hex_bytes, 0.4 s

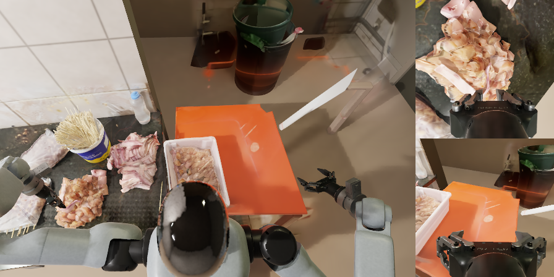R 424 963 401, -35 59 73, 91 3 41, 102. L -646 1082 298, 14 98 -12, 72 -18 -67, 27. Camera 1201, 0 86 51, 100 0 0

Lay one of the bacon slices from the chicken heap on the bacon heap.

8008008008008008000008037DD86C7E37F47F6BE0
